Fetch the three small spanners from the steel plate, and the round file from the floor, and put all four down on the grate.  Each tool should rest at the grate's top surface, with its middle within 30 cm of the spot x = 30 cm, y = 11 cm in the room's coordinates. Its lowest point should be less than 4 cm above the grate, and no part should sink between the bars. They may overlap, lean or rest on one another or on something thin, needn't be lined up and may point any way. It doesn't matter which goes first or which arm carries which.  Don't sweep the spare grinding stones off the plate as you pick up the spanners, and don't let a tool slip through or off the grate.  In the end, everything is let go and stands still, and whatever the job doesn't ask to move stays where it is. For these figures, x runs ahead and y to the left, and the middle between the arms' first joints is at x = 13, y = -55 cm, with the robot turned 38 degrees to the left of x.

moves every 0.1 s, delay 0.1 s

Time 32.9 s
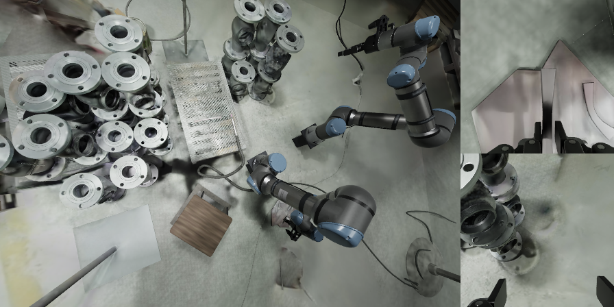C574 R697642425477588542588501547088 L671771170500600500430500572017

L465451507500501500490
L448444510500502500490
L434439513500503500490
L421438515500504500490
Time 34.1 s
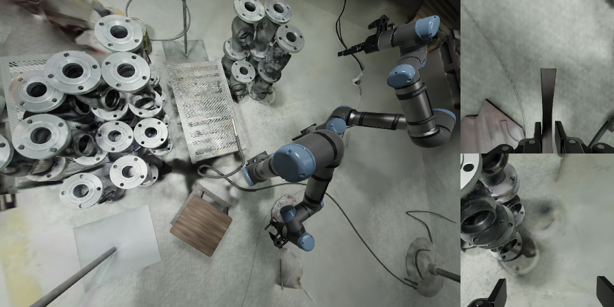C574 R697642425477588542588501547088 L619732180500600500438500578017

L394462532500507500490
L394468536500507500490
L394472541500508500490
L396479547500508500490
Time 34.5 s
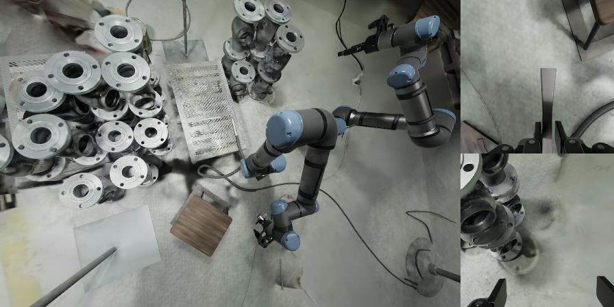C574 R697642425477588542588501547088 L594723188500600500442500582017

L398484553500508500490
L402489560500508500490
L405493566500508500490
L410496573500508500490
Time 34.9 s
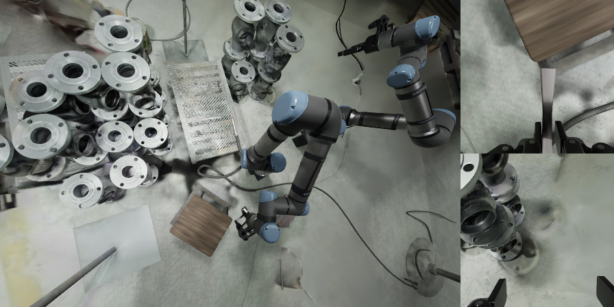C574 R697642425477588542588501547088 L569718200500600500448500585017

L415498579500508500490
L422499586500508500490
L428499591500508500490
L436500597500508500490
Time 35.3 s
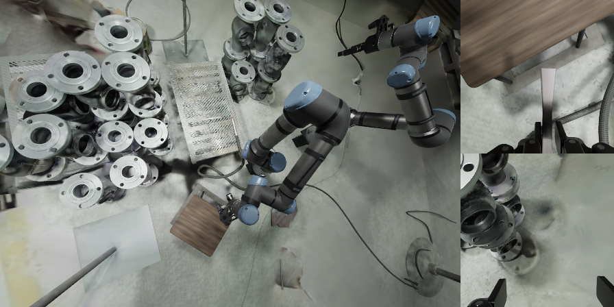C574 R697642425477588542588501547088 L548718219500600500454500589017

L443500601500508500490
L451501606500508499490
L457501609500508499490
L465500611500508500490
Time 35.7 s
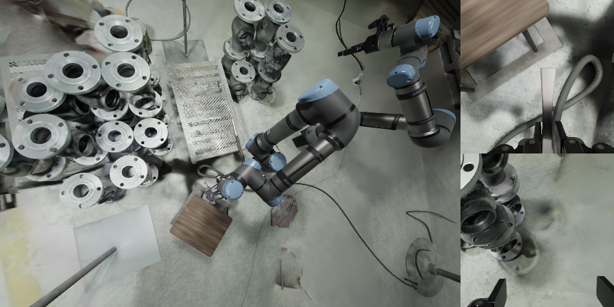C574 R697642425477588542588501547088 L533718243500600500460500592017

L471500613500508500490
L477500614500507500490
L481499615500507500490
L485499616500506500490
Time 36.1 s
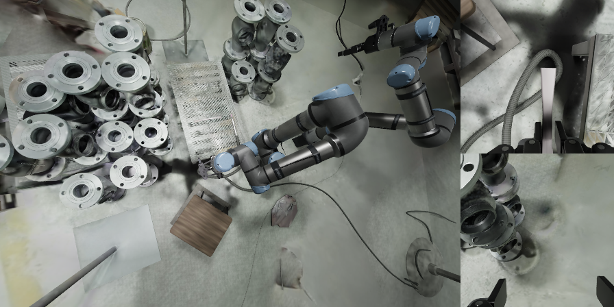C574 R697642425477588542588501547088 L526718270500600500466500594017

L488498617500506500490
L490498617500506500490
L492498617500505500490
L493504616500505500490
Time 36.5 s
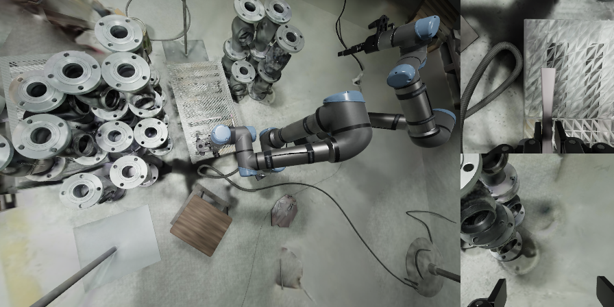C574 R697642425477588542588501547088 L523717298500600500471500596017

L494511614500504500490
L495525602500503500490
L496538589
L497548567
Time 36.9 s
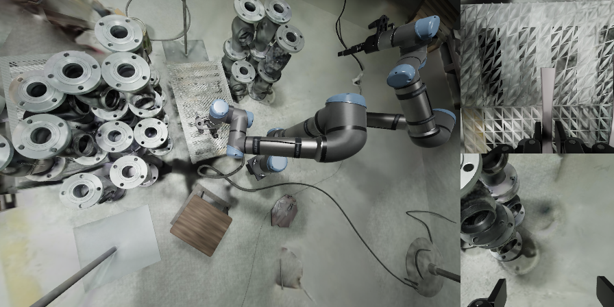C574 R697642425477588542588501547088 L521719325500600500475500597017

L498553548
L499550530
L500545517
L502536509
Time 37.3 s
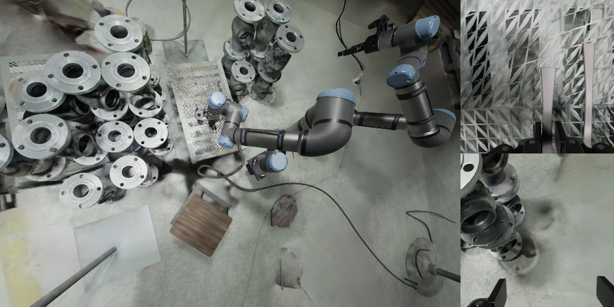C574 R697642425477588542588501547088 L521731338500600500475500597017

L502527504
L502519502
L501514501
L501509500500500500514
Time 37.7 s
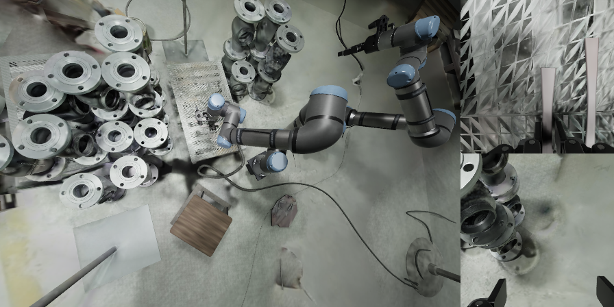C574 R697642425477588542588501547088 L521738339500600500475500597017

L501506500500500500513
L501504500500500500513
L501503500500500500513
L501502500500500500505
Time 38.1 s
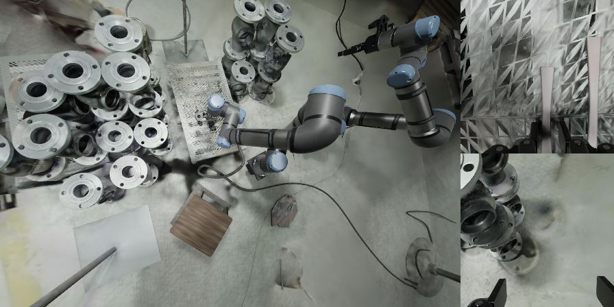C574 R697642425477588542588501547088 L521739340500600500475500597027

L501502500
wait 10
L500491499
L500482499
L501467493
